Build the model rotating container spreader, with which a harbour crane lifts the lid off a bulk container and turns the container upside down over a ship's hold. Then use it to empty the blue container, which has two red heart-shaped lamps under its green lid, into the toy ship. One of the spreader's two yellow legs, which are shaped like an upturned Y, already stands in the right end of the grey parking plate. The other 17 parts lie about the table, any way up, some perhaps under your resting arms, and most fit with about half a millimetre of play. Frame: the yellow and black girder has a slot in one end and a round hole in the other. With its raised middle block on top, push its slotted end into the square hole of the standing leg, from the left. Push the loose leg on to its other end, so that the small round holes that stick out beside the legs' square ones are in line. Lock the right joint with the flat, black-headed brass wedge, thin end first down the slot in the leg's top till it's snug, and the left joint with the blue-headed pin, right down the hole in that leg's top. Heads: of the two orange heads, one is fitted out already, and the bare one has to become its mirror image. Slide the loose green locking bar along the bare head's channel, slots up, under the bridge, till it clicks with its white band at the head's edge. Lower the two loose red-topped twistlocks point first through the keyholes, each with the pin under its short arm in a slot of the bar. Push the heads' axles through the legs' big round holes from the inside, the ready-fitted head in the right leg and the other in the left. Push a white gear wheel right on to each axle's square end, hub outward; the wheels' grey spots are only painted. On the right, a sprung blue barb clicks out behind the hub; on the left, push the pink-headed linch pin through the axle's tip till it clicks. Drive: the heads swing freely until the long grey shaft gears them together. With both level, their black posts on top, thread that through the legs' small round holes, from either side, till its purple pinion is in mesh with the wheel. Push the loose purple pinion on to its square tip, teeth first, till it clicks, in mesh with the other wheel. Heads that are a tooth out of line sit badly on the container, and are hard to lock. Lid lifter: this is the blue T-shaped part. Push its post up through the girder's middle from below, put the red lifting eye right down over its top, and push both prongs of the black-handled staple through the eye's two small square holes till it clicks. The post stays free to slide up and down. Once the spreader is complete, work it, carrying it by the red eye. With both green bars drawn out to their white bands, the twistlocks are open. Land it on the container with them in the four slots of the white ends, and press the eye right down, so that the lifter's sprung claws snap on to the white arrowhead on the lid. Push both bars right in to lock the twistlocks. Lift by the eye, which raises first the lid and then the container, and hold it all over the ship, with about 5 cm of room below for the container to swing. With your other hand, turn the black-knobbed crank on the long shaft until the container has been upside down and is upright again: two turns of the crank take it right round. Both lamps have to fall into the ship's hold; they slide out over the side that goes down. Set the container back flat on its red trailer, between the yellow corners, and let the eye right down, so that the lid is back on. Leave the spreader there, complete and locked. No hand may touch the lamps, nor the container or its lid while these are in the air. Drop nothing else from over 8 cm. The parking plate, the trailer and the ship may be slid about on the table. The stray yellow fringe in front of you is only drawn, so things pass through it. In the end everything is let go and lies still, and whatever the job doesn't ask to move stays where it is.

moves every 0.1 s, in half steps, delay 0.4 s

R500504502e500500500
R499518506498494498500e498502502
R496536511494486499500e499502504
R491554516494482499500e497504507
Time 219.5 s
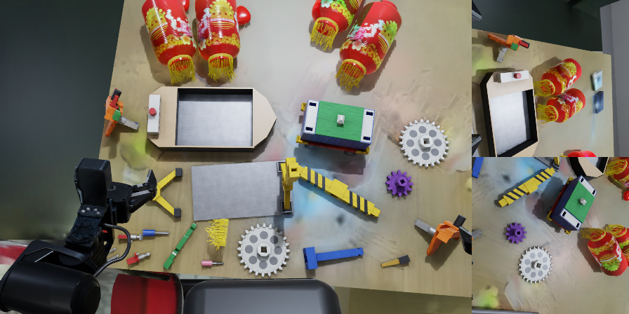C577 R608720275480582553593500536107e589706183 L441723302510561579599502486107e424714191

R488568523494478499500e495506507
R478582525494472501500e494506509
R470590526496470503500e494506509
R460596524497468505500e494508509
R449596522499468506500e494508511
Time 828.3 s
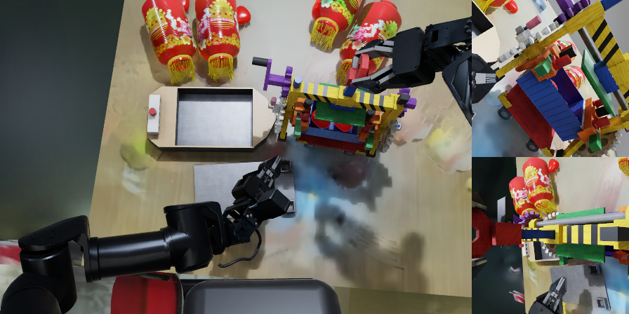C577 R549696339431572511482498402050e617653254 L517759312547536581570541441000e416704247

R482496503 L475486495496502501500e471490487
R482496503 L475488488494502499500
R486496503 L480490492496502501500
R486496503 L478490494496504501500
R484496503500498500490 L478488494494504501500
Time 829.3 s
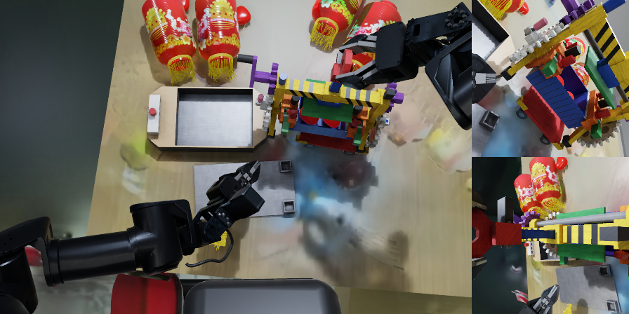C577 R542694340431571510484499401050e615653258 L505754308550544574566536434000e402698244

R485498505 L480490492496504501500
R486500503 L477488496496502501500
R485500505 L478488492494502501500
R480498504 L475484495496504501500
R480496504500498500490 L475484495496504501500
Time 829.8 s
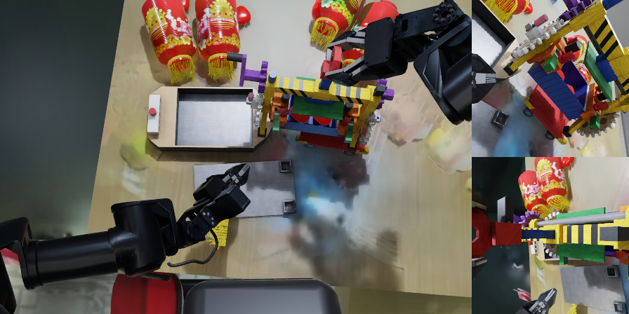C577 R537693340430571509486498401050e612653261 L499751306553547571563533430000e395693243

R480496504 L473486495496502501500
R483498505 L474486493496504501500
R483500505500498498490 L474486493494504501500
R487500505 L479486496e483486485
R484502503 L481486496498502500500e482488483
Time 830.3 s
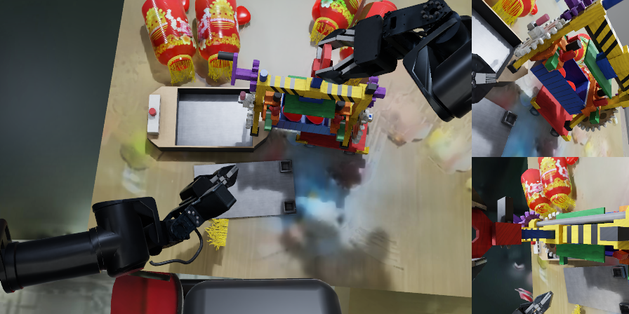C577 R532692341430571509486498401050e610653263 L492748304554551567561531427000e389687241

R484504503 L478490490496504501500
R482504503 L474490491494504501500
R480502504500498500490 L474486493494502501500
R480502504 L475484495496502501500
R482502503 L474486493496504501500
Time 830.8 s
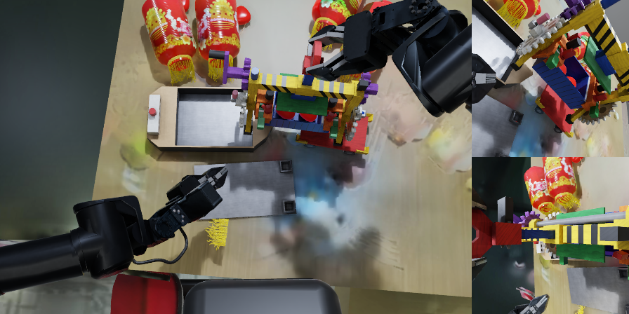C577 R528691342430571508488499401050e607653266 L487745302556554563559529424000e384682238

R482502503 L474486493496504501500
R487504505500500498490 L481486496496502501500
R484504503 L481486496496502499500
R482504503500498498490 L478486494496504499500
R482504503 L472486493496504501500
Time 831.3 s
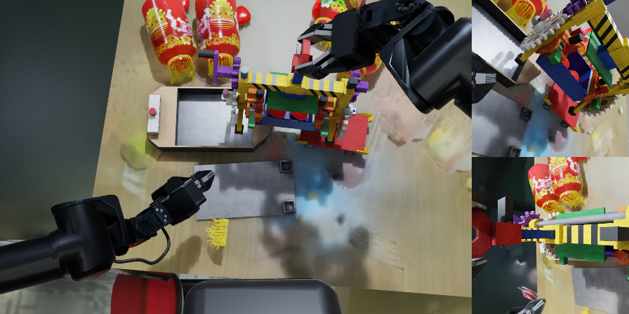C577 R523690343430571507489499401050e605653268 L480743299557558559556525421000e379676235

R483504505 L474486493496502501500
R483504505 L474486493496502501500
R481504506502498498490 L476486492496504501500
R480504504 L475484495496504501500
R484504503 L479486496
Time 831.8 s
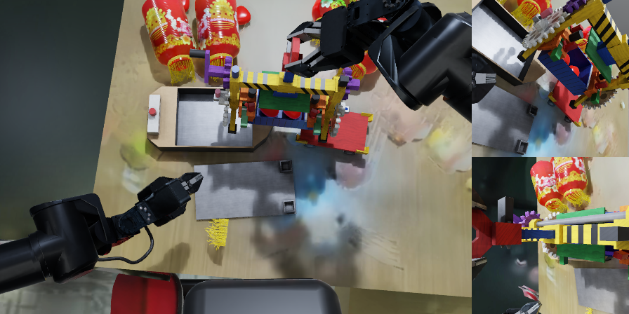C577 R518690343430571506490499400050e602653270 L474740298558560555554522419000e375669231

R486504503 L479488496496502501500
R485506505 L478488492494504501500
R483506505500498500490 L475484495496504501500
R480506504 L475484495496502501500
R480506504 L475486495496502501500
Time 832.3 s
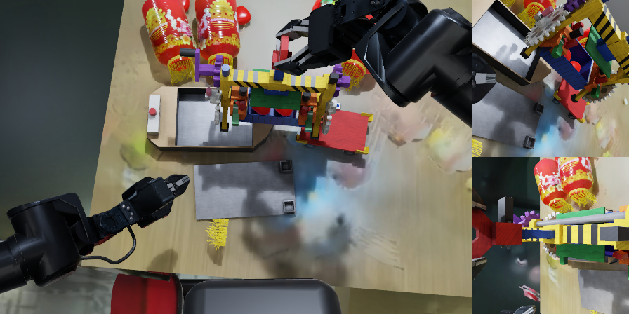C577 R514690344430571506491500400050e599653272 L469737296559562552552520417000e372663228

R480506504 L476486492496504501500
R482506503 L474486493496504501500
R486504503500498498490 L481488496
R486506503 L481488496496502501500
R483506505 L478486492494504501500
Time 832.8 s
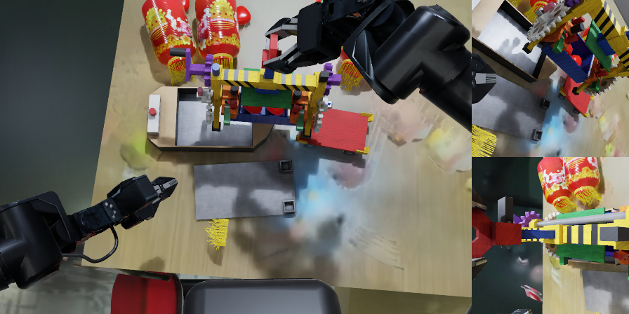C577 R509690345430571505493499400050e595653275 L462734293560565546549516414000e369656224

R481506506 L473484495496504501500
R481506506 L475486495496502501500
R483506505502498498490 L475488495496502501500
R482508503 L474486493496504501500
R480506504 L472486493496502501500
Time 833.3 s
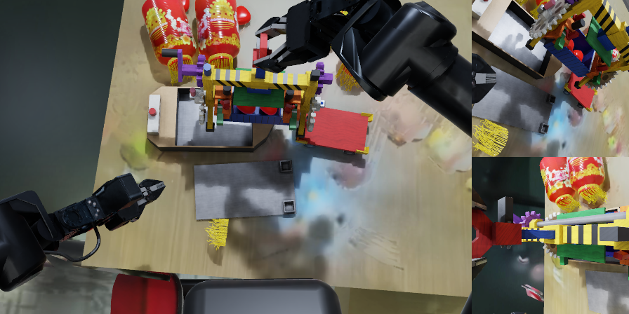C577 R505690345430571504494499400050e592653276 L457732292561568542546513412000e368651220

R484506503 L477488496496502503500
R484508503 L479488496496502503500
R483510505500498498490 L476488494496502501500
R481510506 L474486493496504501500
R478508504 L473486495496504501500
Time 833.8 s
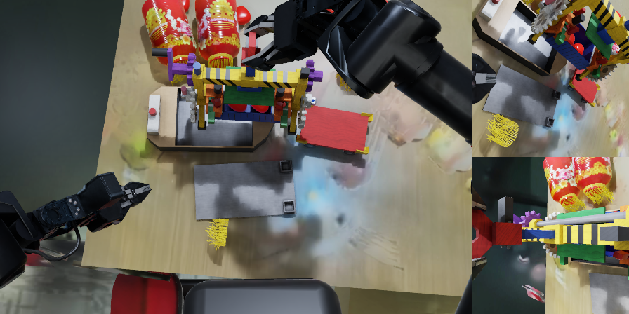C577 R500691346430571504495500400050e589653278 L450729289562569537544509410000e367645215

R478506504 L473486497496502501500
R478508504502498498490 L473488495496502501500
R483508505 L479488496496502501500
R478508504 L480490500496502503500
R476508505500498500490 L480490504498504502500
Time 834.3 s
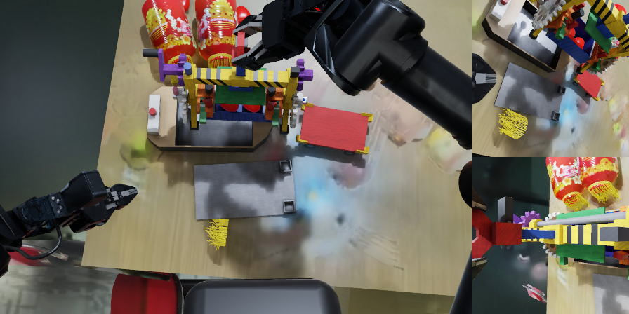C577 R495691347430571502496499400050e585654280 L445726287562571532541506409000e367640212

R474510505 L479490506
R478512504 L481490508500504502500e502484502
R480512504 L483490505e501486504
R484510503500498498490 L486494503498502502500
R488510502 L491498506498502502536
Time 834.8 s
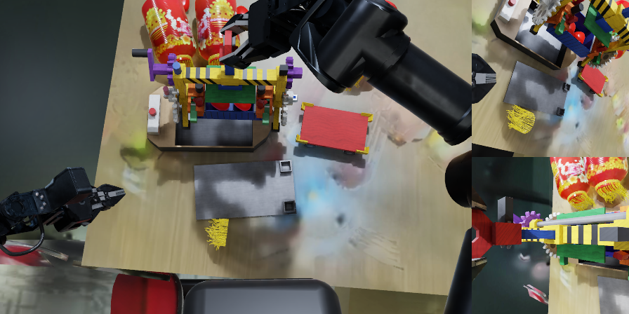C577 R489692348430571502498500400050e579654282 L439723286562573528538503408000e368637209

R492508502 L494498513500502502536
R494506501 L497498515502502502528
R494506501 L499498515502502502509
R494508503 L500498512
R494508503 L500496512502502502500
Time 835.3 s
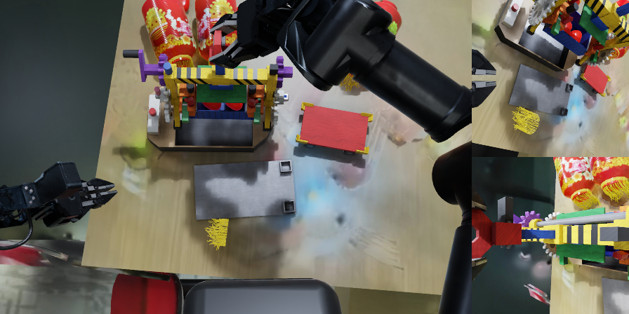C577 R485693348430571501499499400050e575654283 L435721288561574526536503407017e368635209

R494508503 L498498511
R496506503 L500498508502502502500
R496506501 L500498508
R496506501 L502498508
R496506503502498498490 L500498508502502500500
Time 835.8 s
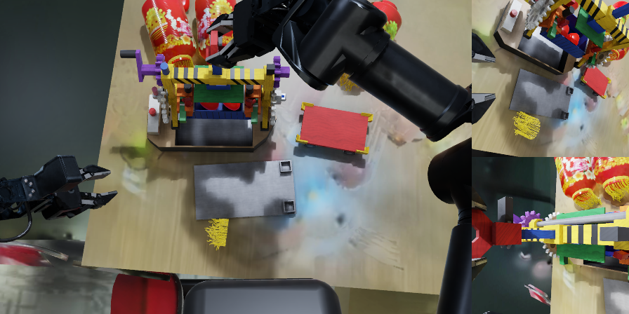C577 R483694349430571501499499400050e574654283 L434721291561575527535505406035e368636210

R498508502 L499498506
R498506502 L499500506
R498506500 L501500506500502502500
R496506501 L502498508
R496506501 L502496508
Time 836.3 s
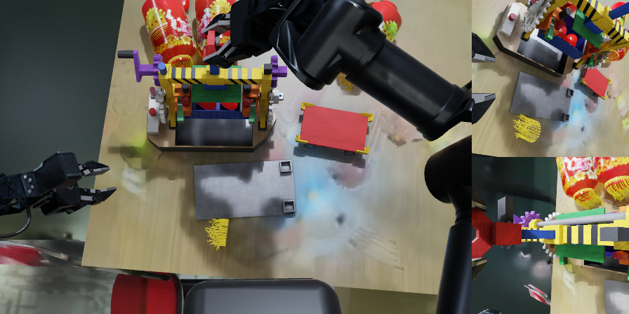C577 R482694349430571500499500400050e573654284 L434720293561575527534506406035e368637211

R496506503 L501498506502502500500
R498506502 L499498506
R498506502 L501500506
R498506502 L501500506502502502500
R500506500
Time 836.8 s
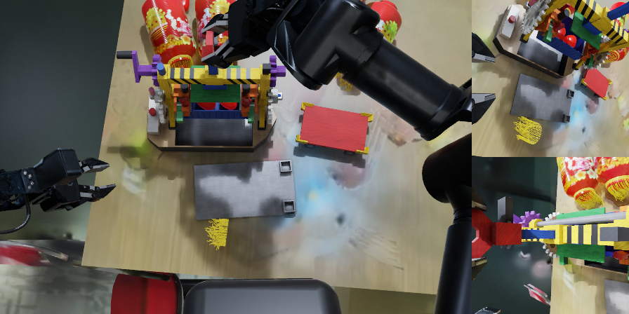C577 R481694349430571500500500400050e572654284 L434720294560575527533507406035e367638212

R500504500
R500504500
R502504502
R502504502
R502506502
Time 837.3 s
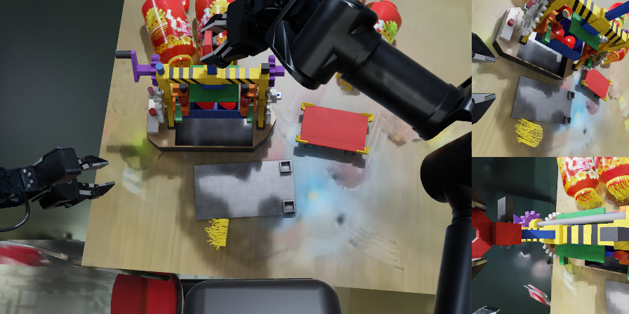C577 R481695349430571500500500400050e571654284 L433720295560575527532509406035e367638212

R502506502
R502506502
R502504502
R502504502
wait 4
L499498529505504503500
L497494560511508506500
L496490574514508508500
L494492574514508508500
L496492576516508507500
L496492574514508508500
L496492572514508508500
L496492576516508507500
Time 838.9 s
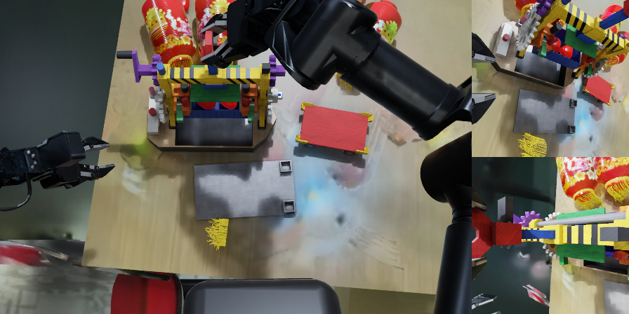C577 R481695349430572500500500400050e571654284 L433719306558576529526517405035e368645218

L496492572513508506500
L498492574513508506500
L496490576514508508500
L498490572514508508500
L495492570513508506500
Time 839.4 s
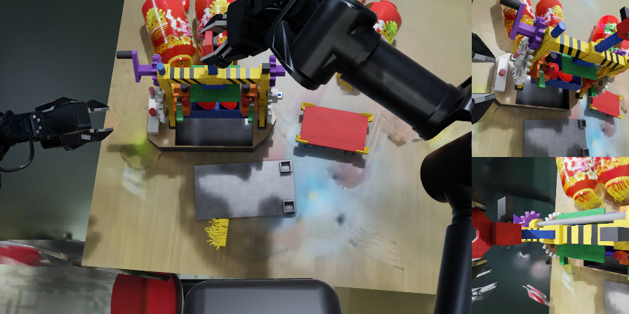C577 R481695349430572500500500400050e571654284 L432718324555577534516530406035e370655229

L496494562511506506500e523534536
L498496551509506504500e522530530
L501496538509504502500
L496500531507502503500
L497498525505504503500
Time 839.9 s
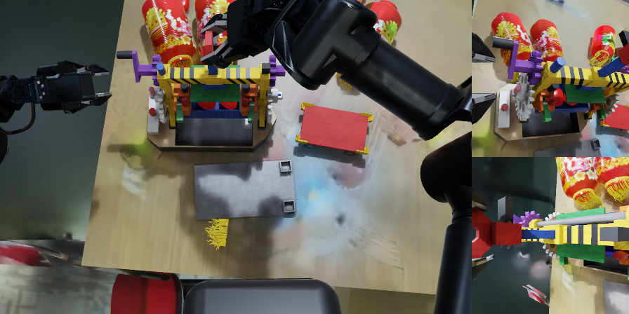C577 R481695349430572500500500400050e571654284 L430716342552576539506542409035e375662239

L498500521
L499500516502502502500
L501500514
L498502511502502502500
L500502510
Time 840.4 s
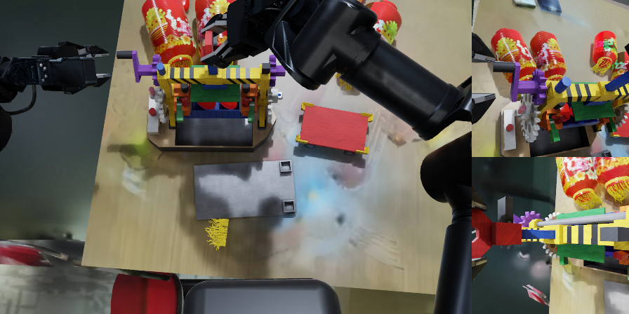C577 R481695349430572500500500400050e571654284 L430715351551576541501547412035e379666245

L498502511502502502500
L500502510
L499502504
hold
hold
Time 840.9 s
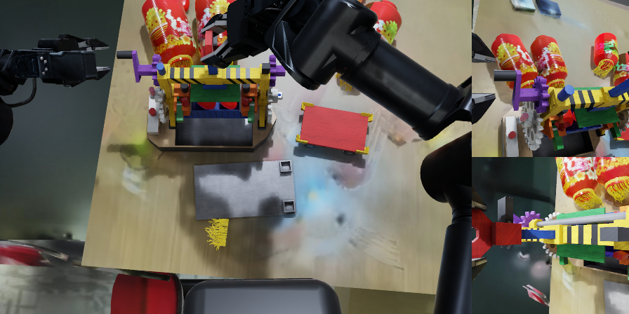C577 R481695349430572500500500400050e571654284 L430715354551575542499549413035e381667248

hold
L507516505
L515528513
L521534516
L519532515
L510520510
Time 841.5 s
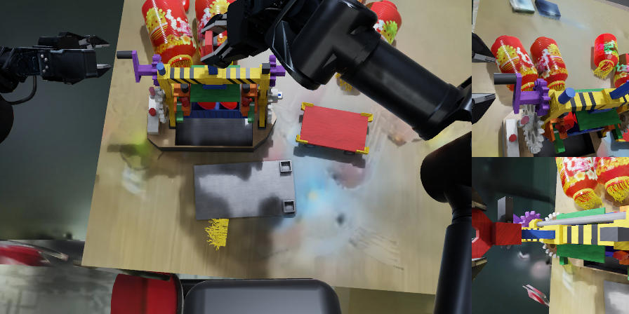C577 R481695349430572500500500400050e571654284 L430715355550575542499550413035e382668249

L510518508
L510518510
L511514506
L507510507
L505510507
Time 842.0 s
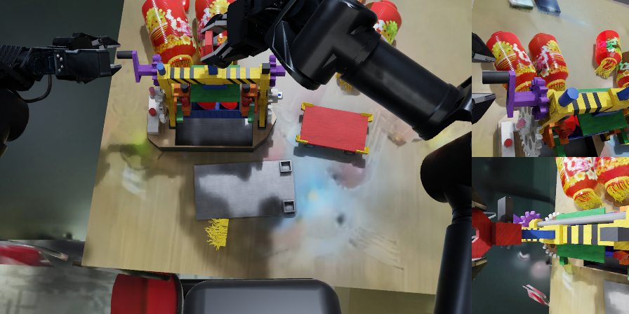C577 R481695349430572500500500400050e571654284 L434722358551575542499549413035e386671252

L507510507
L507510505
L505506503
L505508503
L505508505
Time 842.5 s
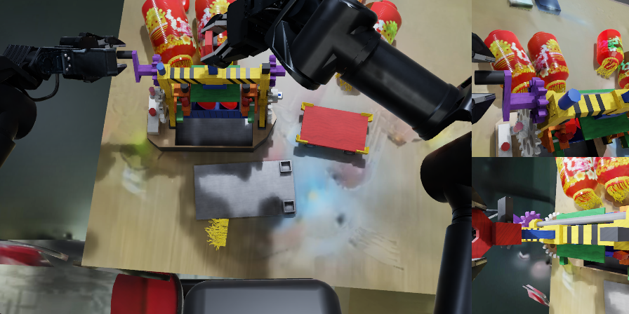C577 R481695349430572500500500400050e571654284 L436725360551575542499549413035e388672254

L505508505
L503504504502500500464
L500502502502500500464
L500502500500500500476
L500502500500500500484
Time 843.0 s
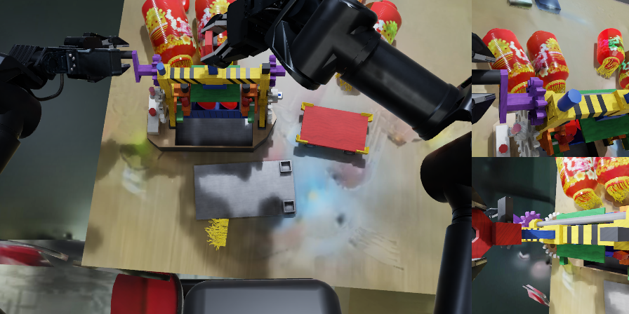C577 R481695349430572500500500400050e571654284 L437727361551575542499549413035e389673255

L500502500500500500484
L500502498500500500484
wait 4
L499508506
L499514515
L499520518
L501520516
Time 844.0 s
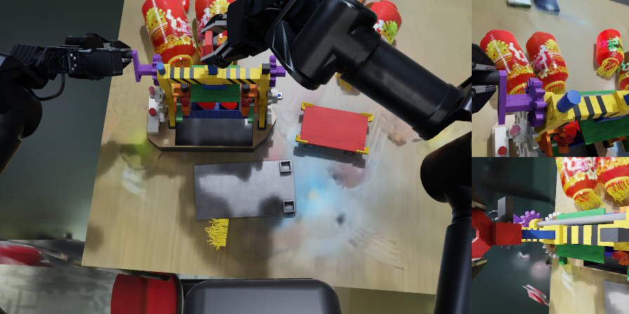C577 R481695349430572500500500400050e571654284 L437727361551575543498550414017e390674255

L500522512
L500522510
L499524506
L499526504
L500526500
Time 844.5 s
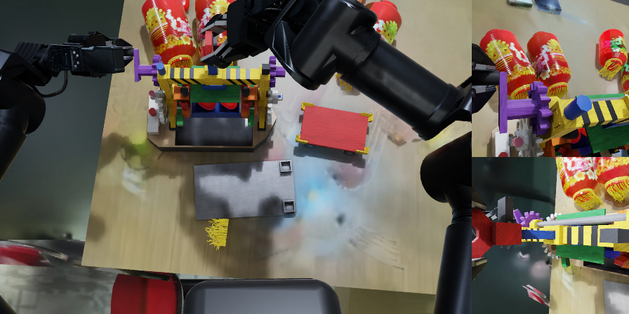C577 R481695349431572500500500400050e571654284 L437730364551575543499550414017e393675258

L499528496
L498528492
L500528490
L500526488
L499524486
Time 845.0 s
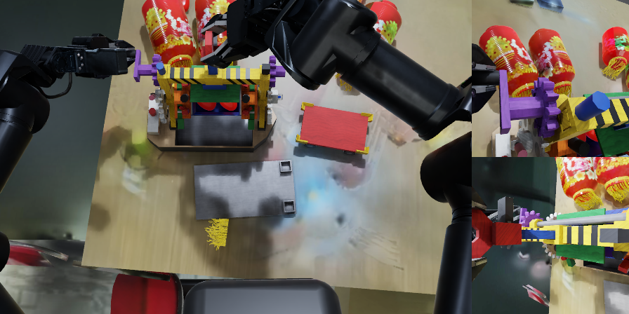C577 R481695349431572500500500400050e571654284 L437736366551575543499551414017e395677260

L499522482
L498520478
L499516476
L499514476
L499510476
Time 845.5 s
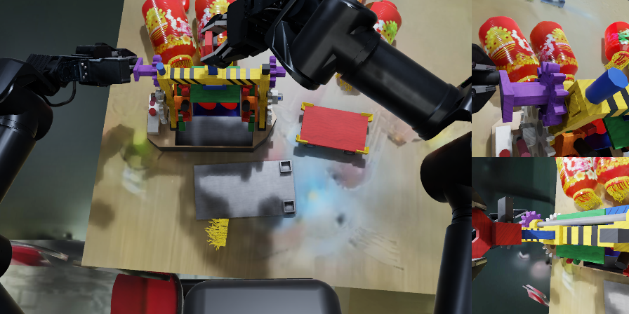C577 R481695349431572500500500400050e571654284 L437741363551575543499550414017e395678258

L499508476
L499504476
L501500473
L499496474
L499494476
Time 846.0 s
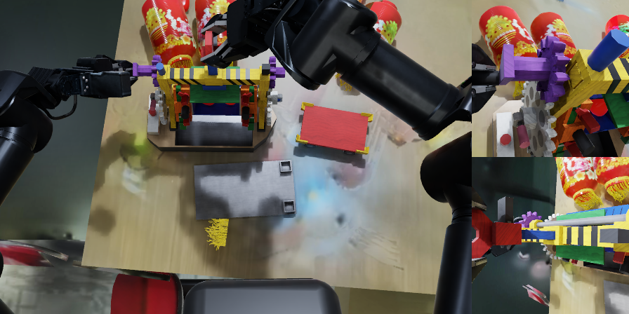C577 R481695349431572500500500400050e571654284 L437744358551575543499550414017e392679254

L500490478
L500488480
L499484482
L499482484
L499480486
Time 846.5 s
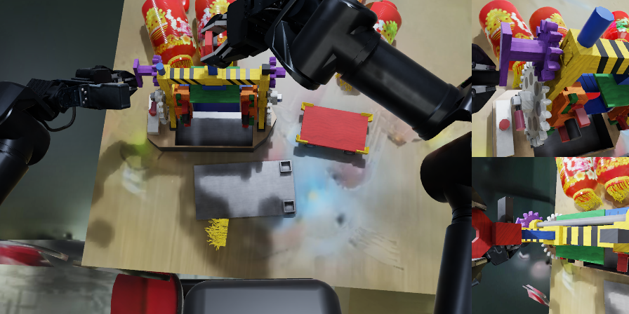C577 R481695349431572500500500400050e571654284 L437743352551575543498550414017e387678249

L500478488
L500476492
L499476494
L500474498
L500472502
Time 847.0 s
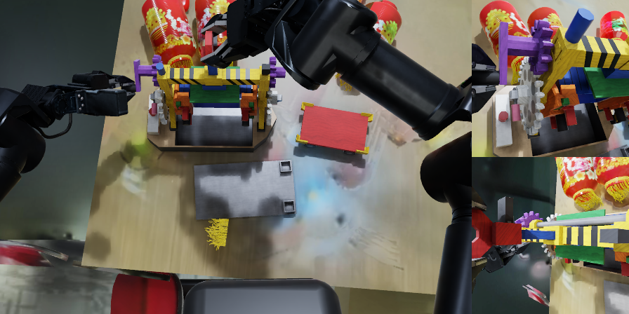C577 R481695349431572500500500400050e571654284 L437739348551575543498550413017e384675246

L499472506
L500472508
L500472510
L499474515
L499474518
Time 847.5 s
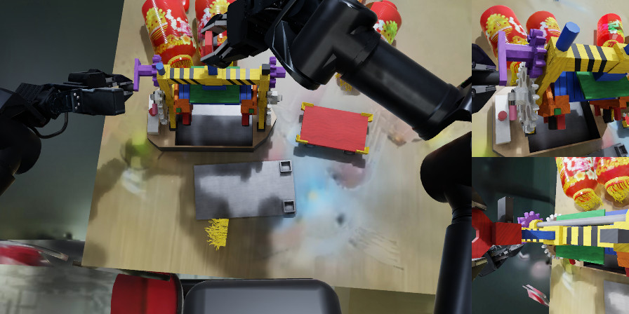C577 R481695349431572500500500400050e571654284 L437734346551575542498550413017e382673244

L500476520
L500478522
L501482524e513510514
L501484526e515512515
L501490526
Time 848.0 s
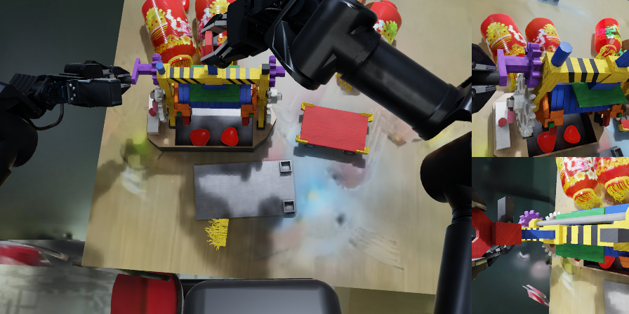C577 R481695349431572500500500400050e571654284 L437729349551575542498550413017e382672246

L499494527
L499496529
L497500527
L499504525
L499504516
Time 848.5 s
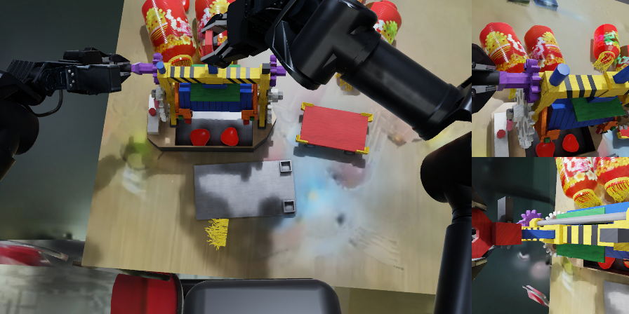C577 R481695349431572501499500400050e571654284 L437726354551575542498550413017e385673249

L498506513
L498506513
L499508515
L500506508
L499506506
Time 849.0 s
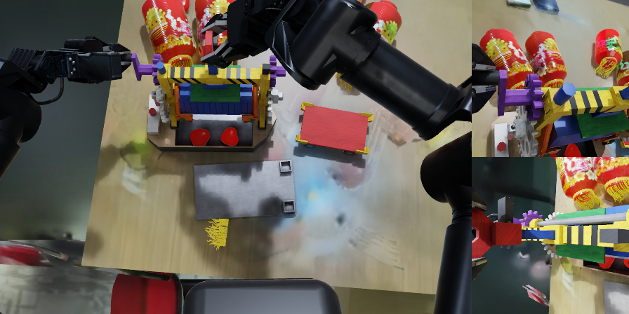C577 R481695349431572500500500400050e571654284 L437726359551575543499550414017e388674253

L500508508
L500510508
L500510508
L499506506
L498504502
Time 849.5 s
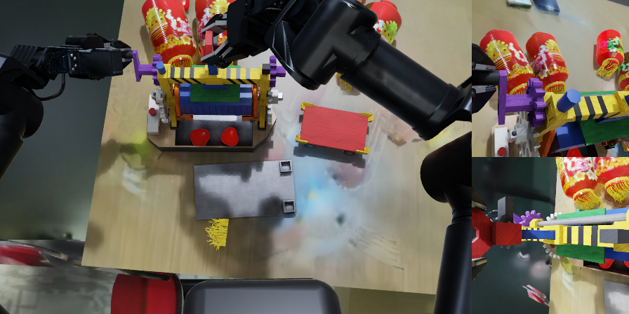C577 R481695349431572500500500400050e571654284 L437727362551575543499550414017e390675255

hold
hold
hold
L499510506
L500518510
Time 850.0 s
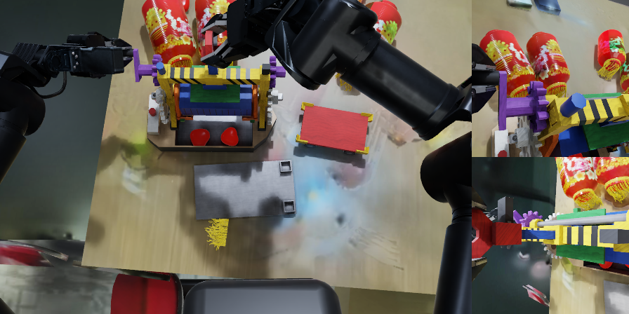C577 R481695349431572500500500400050e571654284 L437729363551575543499550414017e392676257

L500522510
L500524508
L499524506
L499526504
L500526500
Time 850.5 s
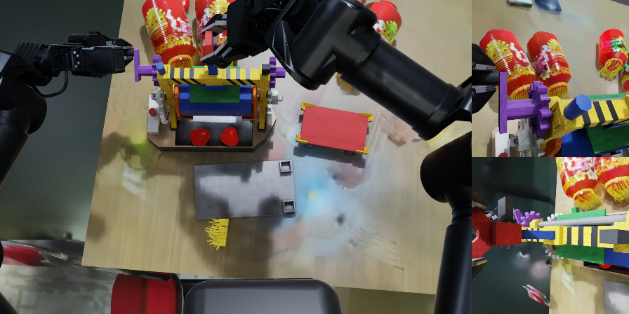C577 R481695349430572500500500400050e571654284 L437731364551575543499550414017e393676258

L499526496
L500526492
L500526490
L499524486
L499522484
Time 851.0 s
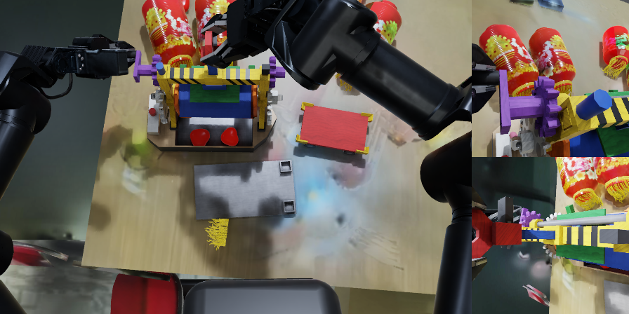C577 R481695349430572500500500400050e571654284 L437736366551575543498550414017e396678259

L498518480
L500516480
L500514478
L499512476
L499508474
